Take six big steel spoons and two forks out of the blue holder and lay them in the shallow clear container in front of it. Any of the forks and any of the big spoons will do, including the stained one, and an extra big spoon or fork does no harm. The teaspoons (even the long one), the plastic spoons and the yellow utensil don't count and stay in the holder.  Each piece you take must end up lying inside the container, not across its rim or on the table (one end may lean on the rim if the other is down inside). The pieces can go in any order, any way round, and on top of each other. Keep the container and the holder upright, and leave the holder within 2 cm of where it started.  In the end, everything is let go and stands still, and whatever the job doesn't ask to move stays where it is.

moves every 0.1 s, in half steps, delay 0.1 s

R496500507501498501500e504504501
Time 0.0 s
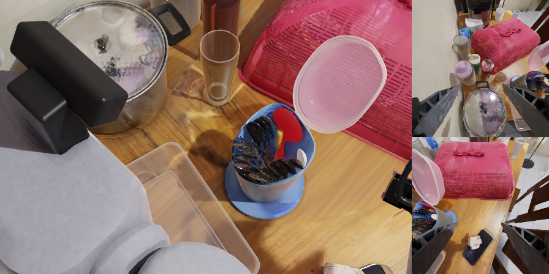C563 R575672314525583550588502452082e534615208 L472641416550582527550498413083e378578353

R485498525506492503500e513514507
R469496550510484504500e526528513
R451492575516474504500e542540523
R431486597519464504500e553546534
R410476610520456502500e565546550
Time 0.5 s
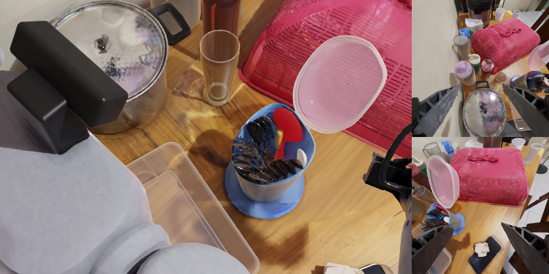C563 R567671325515580559594508466082e540620211 L472641416550582527550498413083e378578353

R389470618518448501500e573540569
R372464616515442495500e578528584
R357464605512436490500e578510601
R346472585508432483500e570488612
R346482564502430477500e560462620
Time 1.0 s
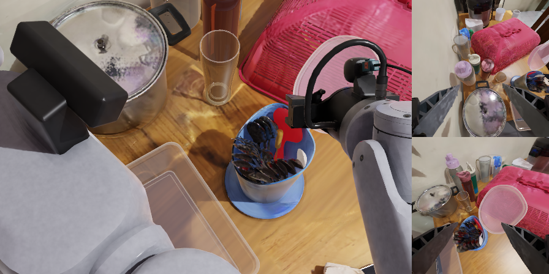C563 R533665353483572567598505520082e557624233 L472641416550582527550498413083e378578353

R354496541496430469500e546438626
R376512518490436461500e529418624
R401528497484440455500e508402617
R433542481483446451500e489394605
R468548473480454448500e470390590
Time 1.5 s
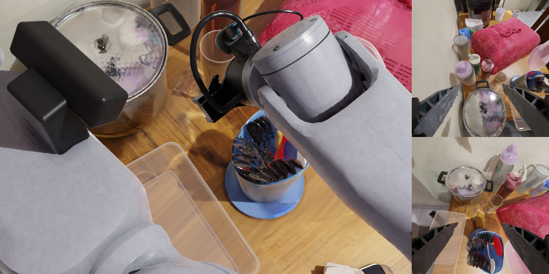C563 R507669356475583549574484565082e564610258 L472641416550582527550498413083e378578353

R495548468477462448500e457394578
R520542467479470450500e448402564
R537532472482478455500e445416547
R542522476486484462500e449432534
R535512483489488471500e460450522
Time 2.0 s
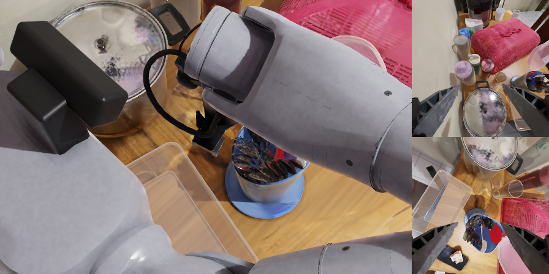C563 R510680348503596527542474587082e554586275 L472641416550582527550498413083e378578353

R524506489492494482500e475470515
R511502497497498492500e489488506
R506500500
hold
hold
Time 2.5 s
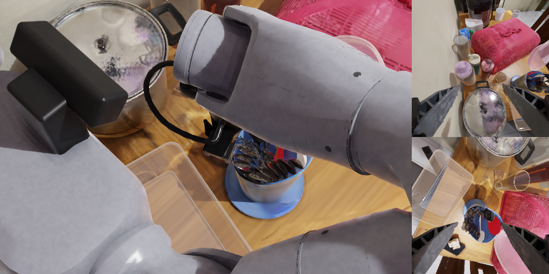C563 R513681346510596524537474589082e550581278 L472641416550582527550498413083e378578353

hold
R502512504500500500460
R502524507500502500460
R502530507500502500460e482488525
R500530506499502501470e474478525
R504526507500500497482
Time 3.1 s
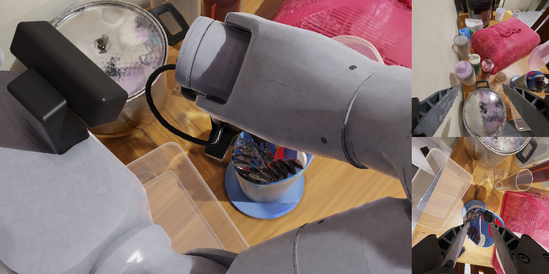C563 R513685348510596525539473588032e549581281 L472641416550582527550498413083e378578353

R503528508500500500493
R500526503e482490525
R500526506e474484528
R504526507500502497500
R502528507
